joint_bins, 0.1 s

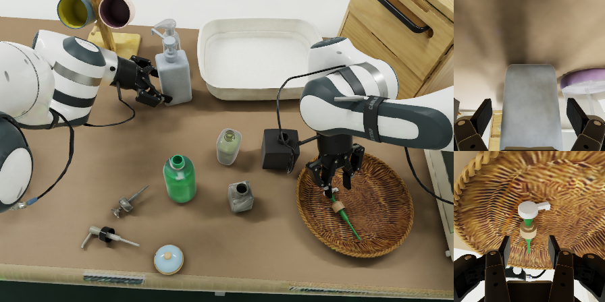R joints 132 -20 -111 -121 -18 93 6, 386 -271 63, -48 -25 -84, 46 -89 -1, 50. L joints -18 26 8 -108 -76 131 -62, 674 161 48, 25 -74 -63, 95 31 0, 87. Camera -3 1 851, 52 -1 -86, 4 -100 4

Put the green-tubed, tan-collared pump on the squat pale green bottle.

127 128 128 124 127 132 128 145 129 122 131 124 131 124 127 253
